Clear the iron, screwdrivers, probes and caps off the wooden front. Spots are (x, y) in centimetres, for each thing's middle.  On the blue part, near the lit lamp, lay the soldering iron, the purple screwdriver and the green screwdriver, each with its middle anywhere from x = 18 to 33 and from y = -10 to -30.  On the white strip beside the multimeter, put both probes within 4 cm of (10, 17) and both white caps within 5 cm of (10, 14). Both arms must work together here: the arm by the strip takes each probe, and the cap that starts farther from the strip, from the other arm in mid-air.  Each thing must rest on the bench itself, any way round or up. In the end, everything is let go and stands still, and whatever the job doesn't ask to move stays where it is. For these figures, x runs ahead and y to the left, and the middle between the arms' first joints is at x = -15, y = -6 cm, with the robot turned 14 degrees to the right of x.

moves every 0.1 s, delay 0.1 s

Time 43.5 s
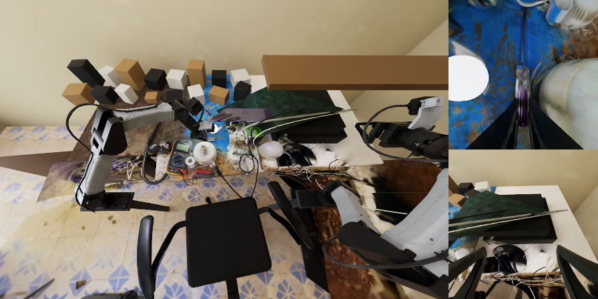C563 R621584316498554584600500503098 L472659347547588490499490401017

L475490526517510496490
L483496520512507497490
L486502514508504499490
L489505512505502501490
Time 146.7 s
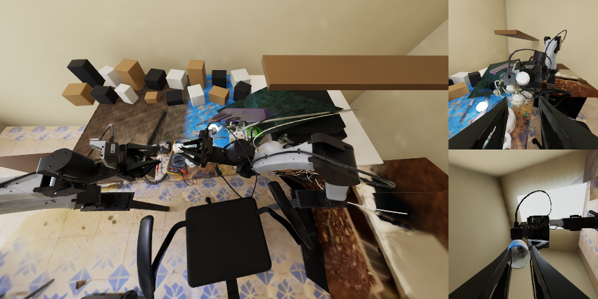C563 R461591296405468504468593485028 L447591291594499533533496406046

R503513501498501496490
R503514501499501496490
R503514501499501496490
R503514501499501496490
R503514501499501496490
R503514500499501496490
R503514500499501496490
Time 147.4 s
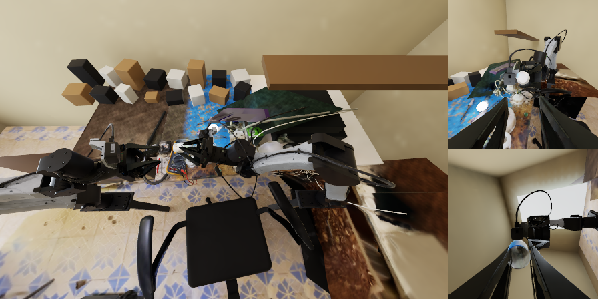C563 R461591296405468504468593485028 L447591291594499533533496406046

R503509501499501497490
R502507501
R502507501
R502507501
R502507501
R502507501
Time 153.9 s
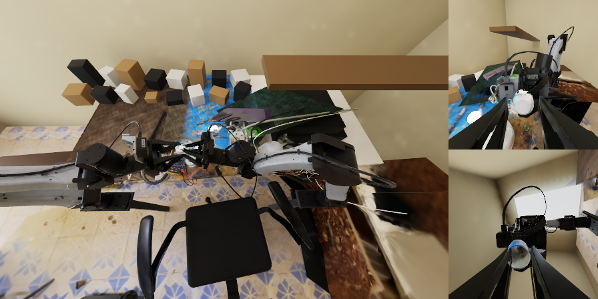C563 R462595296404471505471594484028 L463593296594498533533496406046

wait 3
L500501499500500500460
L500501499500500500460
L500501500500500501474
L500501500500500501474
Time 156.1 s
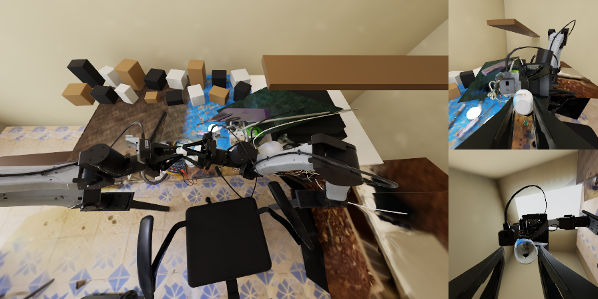C563 R465597295404471505471594484048 L462596296595504532532496405027

R529512502504501494500 L486509500500503507490
R533514501508502490500 L486512500500503509490
R534516502512505486496 L485509501501504509490
R533518503514507483500 L484503501502505509490
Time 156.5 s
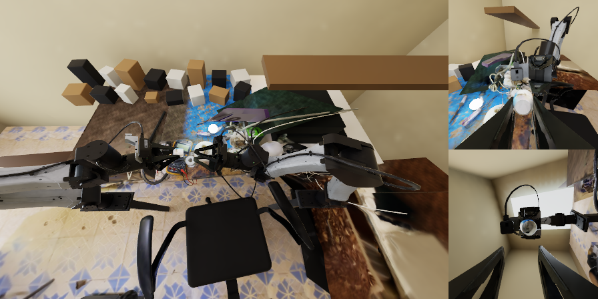C563 R474600294403478505478597488048 L459600296595512530531496405027

R531518501516507483495 L483502501503506510490
R530518501518507483500 L483500500503507509490
R529518500518507483500 L484498501504507509490
R528519499518506483500 L484499500504508509490
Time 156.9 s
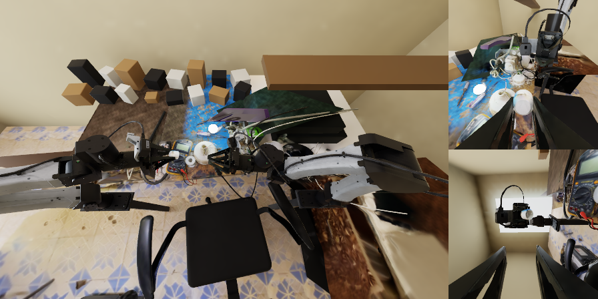C563 R486605292400497508498600503043 L452607298592528526528498404027

R529520501518507483495 L484500500504508510490
R529521500518506482495 L483500500504508510490
R530523502518506481495 L484501501504508510490
R530522504519507482500 L484501501504509509490
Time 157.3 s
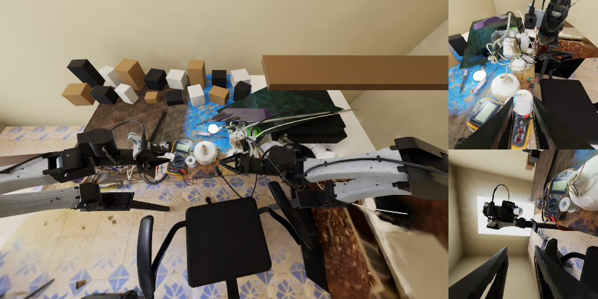C563 R498612291403518515521596521037 L444614298587546520523499403027

R532524506519507482500 L484504502503509510490
R533527507518507481500 L484506502503509511490
R535528510518507480494 L485506502503509511490
R535528511518506480494 L485507502503509511490
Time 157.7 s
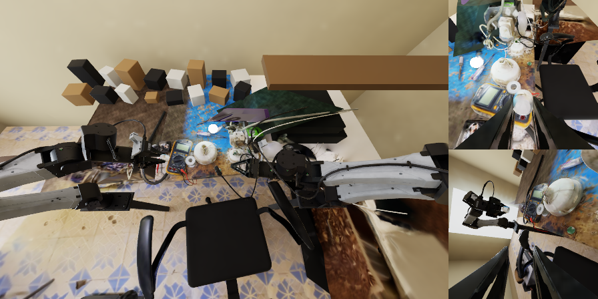C563 R508617291408531523537586534034 L438619299580558515518500402027

R536528511518506480495 L485507503503509511490
R536529511518506480500 L485508504504509511490
R537530511518506480495 L484509506504508512490
R538529512518506480500 L483510508504507512490
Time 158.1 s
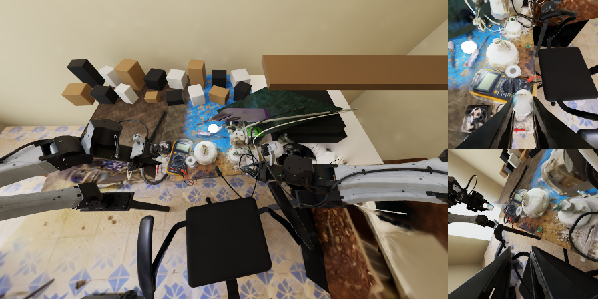C563 R520625293416543534555570545027 L432625299570570509513500401027

R539530513518506479500 L483511509504507513490
R539529513517507479500 L483512509504507513490
R539529514517507478494 L484514509504507513490
R539529514518507478494 L484515509504507513490
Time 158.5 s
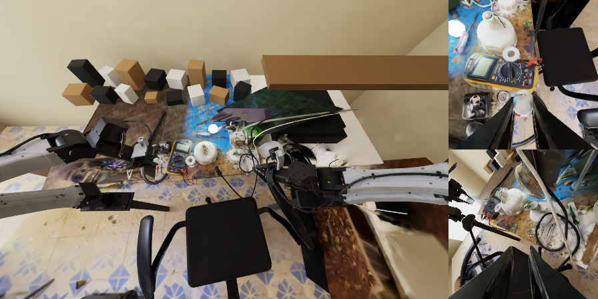C563 R532633295428552545569550553023 L426631300559581504507500400027

R539529516518507479494 L489517507503508514490
R540531517518507478500 L493519506503509514490
R537533521517507479500 L497520507503508512490
R533535524516508480500 L499520507503507510490
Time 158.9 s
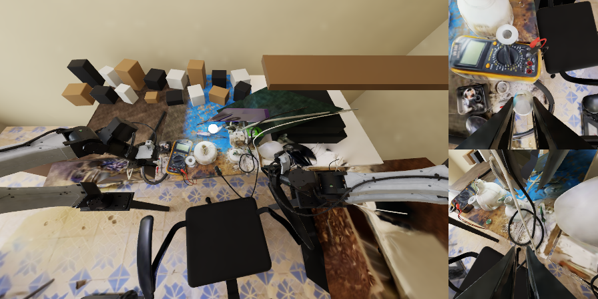C563 R544641298441556557579526556016 L422639302546589500501500400027

R525529521512507483500 L502513505503506507490
R516532520508505486500 L505513503503505505490
R506529520504503491500 L507513502502504504490
R506529515502502491500 L506512500501503504490
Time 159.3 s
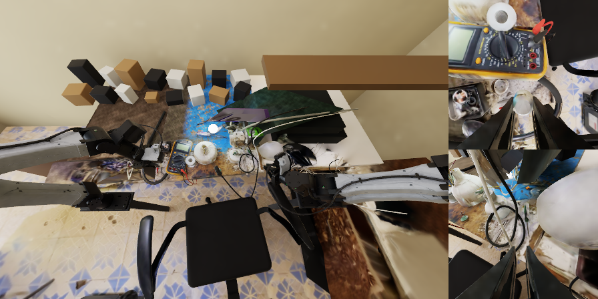C563 R548648303448554566583512555016 L422646303538592499497500400027

R506529510500501491500 L503515498500502504490
R503525507499500493500 L502515497500501503490
R504524506498500493500 L500516495499501503490
R503521506498500494500 L497517493498501504490
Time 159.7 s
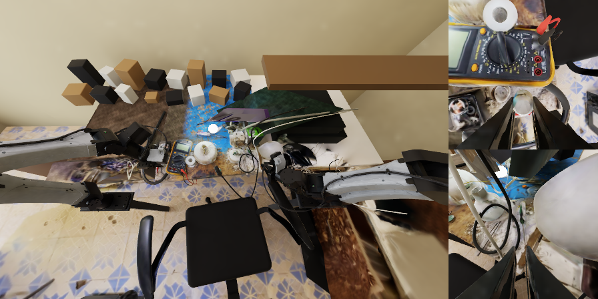C563 R547653307450554568583508555016 L424650304536593500495502400027

R502518507498501495500 L497516493498501503490
R501517507498501495500 L498515493498501502490
R501514506498501496500 L497512493498501502490
R501507503498501497500 L498506495498500501490
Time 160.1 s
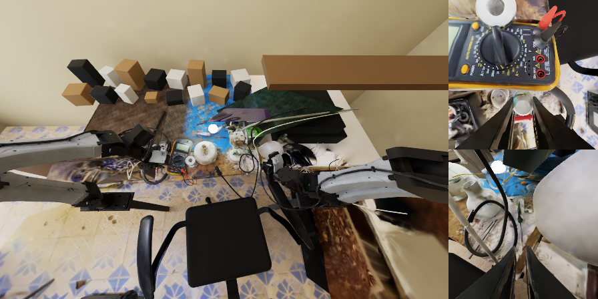C563 R547656308451555568583507555016 L424653304535594499495501400027

R502501501498501499500 L499501498
L499501498
R499499502
R501504502
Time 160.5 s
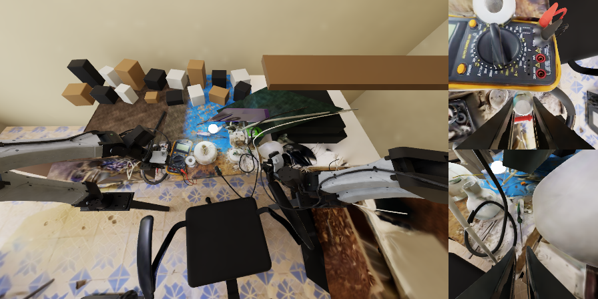C563 R547655308451555568583507555016 L424653304535594499495501400027

R501505502
R501505502 L499500498
R501505502
R501505502
R501505502
R501505502
R501505502
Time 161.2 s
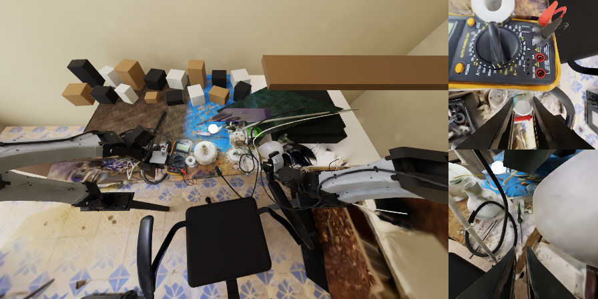C563 R547655308451555568583507555016 L424653304535594499495500400027

R501505502
R501505502
R500504502
R500504502
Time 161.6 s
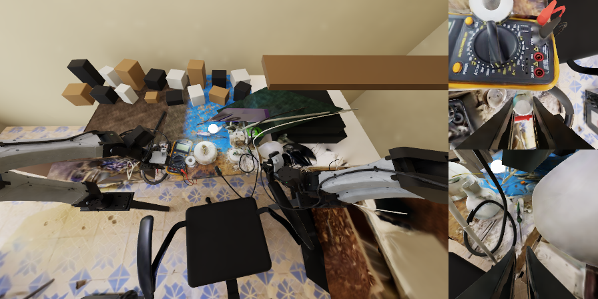C563 R547656308451555567583507555016 L424653303535594498495500400027

R500504501
R500504501
R500503501
R500503501
R500503501
R499503502
R499503502
R499503501
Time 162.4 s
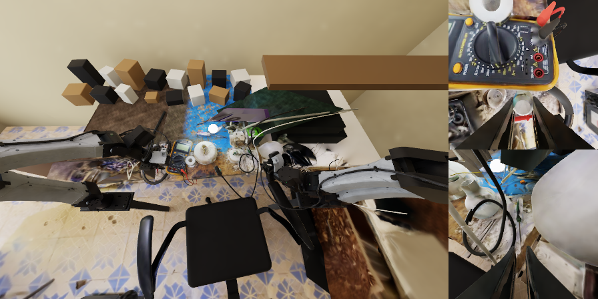C563 R547656308451556567583506555016 L424653303535594498495500400027

R499502501
R499502501
R499502501
R499502501
R499502502
R499501501
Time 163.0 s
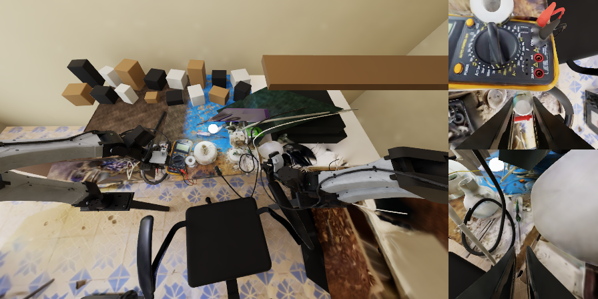C563 R547656308452556567584506555016 L424653303535594498495500400027

R498499501
R498499501
R497498501
R496500504 L501503500501500499490
R495500506 L503506500
R492500508501500501500 L503509500
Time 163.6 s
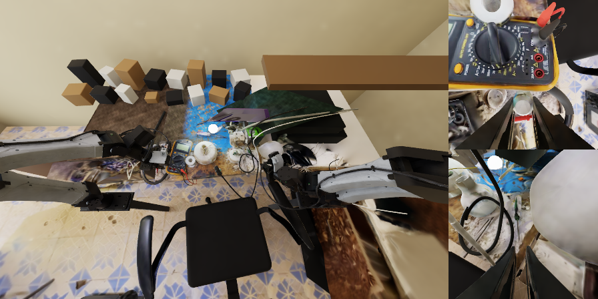C563 R548657309453557567584506554016 L425653304536593499495500400027

R488499509 L500512497
R490499507 L498511495
R492500506 L497511494
R493500507 L497513493
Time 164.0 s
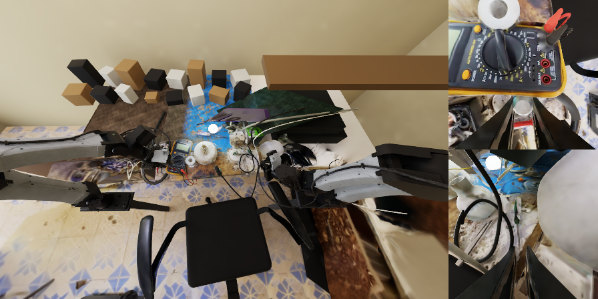C563 R546658311453557567584507553016 L426654305537593500495502400027

R493500506 L496513492
R494500505 L495513491
R494500505 L495513491
R494499505 L495513492
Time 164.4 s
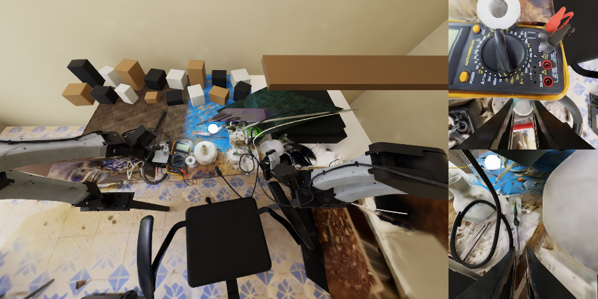C563 R545659312453557567584507553016 L427655306537593500495502400027

R494499504 L494513492
R497500502 L494512492
R500501501 L494511492498500502490
R501502501 L494510493498500502490
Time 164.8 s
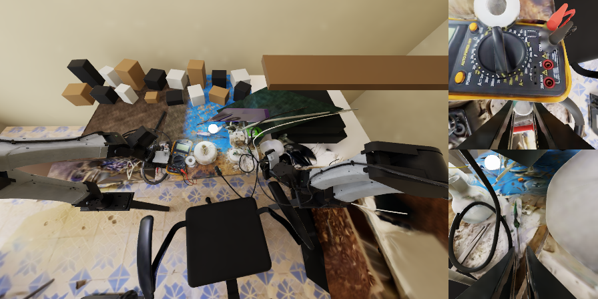C563 R544659313452556568584507553016 L427656305537593500495502400027

R502503500 L494509493
R503504499 L494509493
R503503499 L494509493
R503503499 L494509493
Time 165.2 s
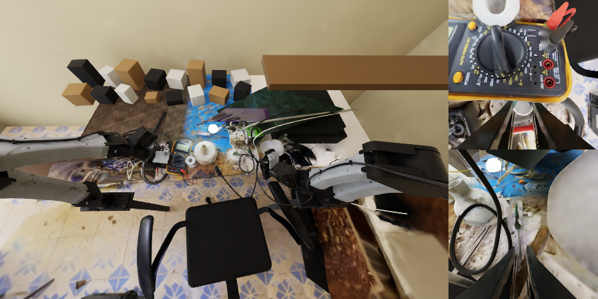C563 R544659313452555568584508553016 L426656305537593500495502400027

R503503499 L494509493
R503503499 L494509493
R503503499 L494509493
R503503499 L496507494
R503503499 L498504497
R503503499 L500502498
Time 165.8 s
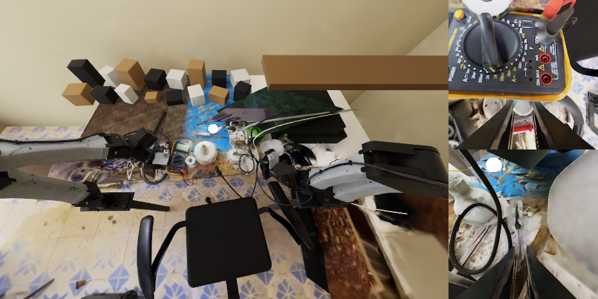C563 R544659313452555568584507554016 L425658304536593499495500400027

R503502500
R502502500
R502501500 L500501498
R502501500
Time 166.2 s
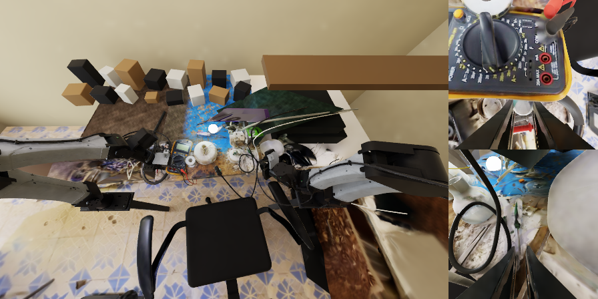C563 R544659313452555568584507554016 L425658304536593499495500400027

R502501500
R502502500
R502501500
R502501500
R502501500
R502501500
R502501500
R502501500499500499484 L500500501500500500514
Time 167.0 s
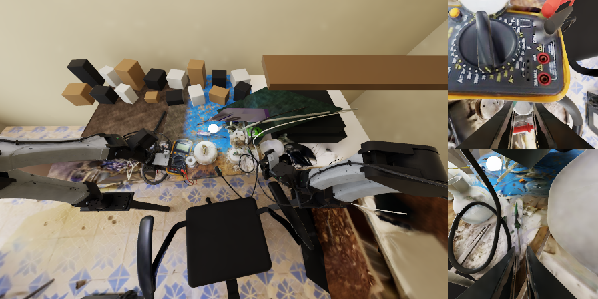C563 R544660313452556568584507554016 L425658303536593498495500400027

R502501500499500499484 L500500501500500500514
L500500501500500500511
R502501500
R502501500
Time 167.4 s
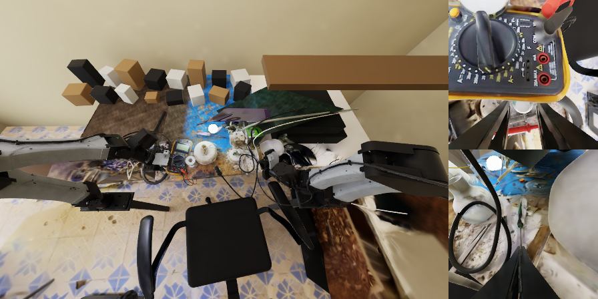C563 R544660313451556567584507555002 L425658303536593498495500400039

R502501500
R508500494499502499499 L500490505502500499500
R514500488498503498499 L500479509503500498500
R515499485498503498499 L498472509503500497500
R515500484497503499499 L500464511504501495500
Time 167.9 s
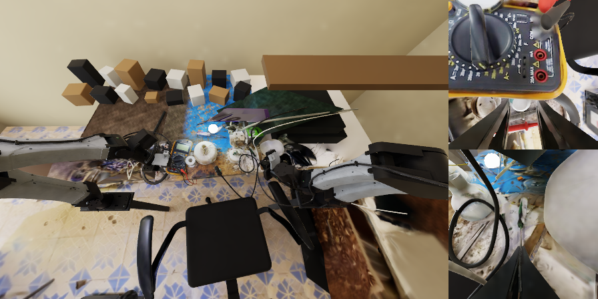C563 R546659311454558567584505554002 L424658302534594497495498400039

R512500484497503500499 L498457510503499493500
R511499484497503501499 L496453506501498492500
R510499483497504501499 L502448502499496490500
R510500481498504502499 L509445499497494489500
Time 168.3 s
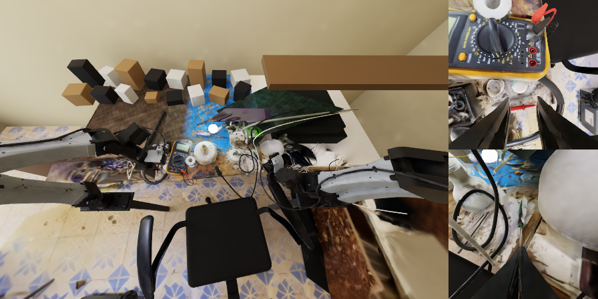C563 R550659306457561567586504552002 L421646302536593495498495400039

R507500485498504503499 L512452500497493489500
R505499486498504503499 L518455497495492489500
R504497485499504503499 L523456492493491489500
R501495484499504504499 L527455490493491489500
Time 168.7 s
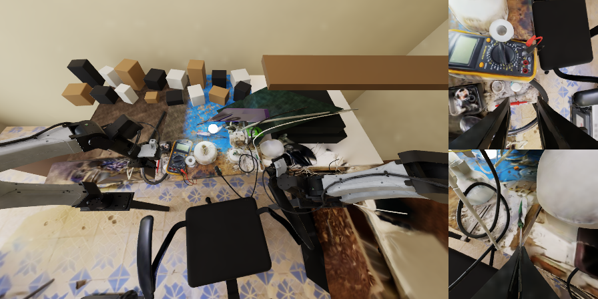C563 R552659302458561567587504550002 L423637300542590493503490400039

R499493484498504505499 L530452487492490488500
R498492483498504506499 L530452487490489488500
R496492484498504507499 L528455488490489489500
R495491483498504508499 L529455488490489490500
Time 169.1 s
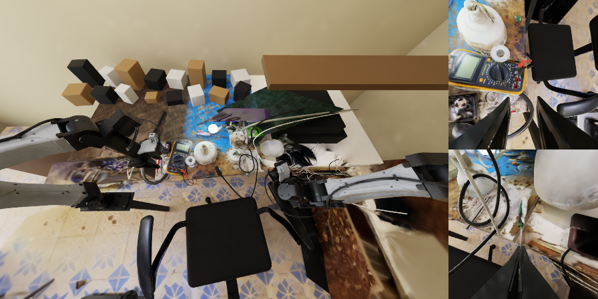C563 R555659297461562568588502548002 L432626297551585489510481402039

R496491481498503508499 L530456487489489490500
R495491482499503509499 L527460488490490491500
R497486479499503509499 L526463489489490491500
R499481475499502509499 L527463490489490491500
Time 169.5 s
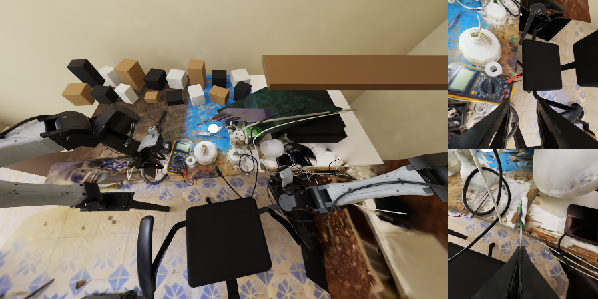C563 R558659291463562569588500547002 L441615292559579486518470406039

R500470472499501512499 L518474493492491494500
R499462471499501515499 L506487495495493498500
R492464479499502518499 L500493498498496500500
R483460480499499519499 L500493500
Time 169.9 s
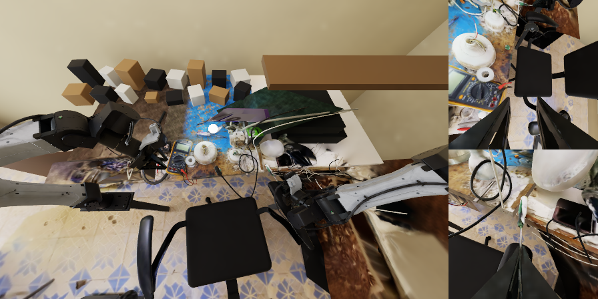C563 R563654284463563568586496551002 L445612290562577485524463410039

R482455480502494515499 L500493500
R480454480503491514499 L500493500
R470455486502489514499 L500493500
R464457493502487512499 L500493500
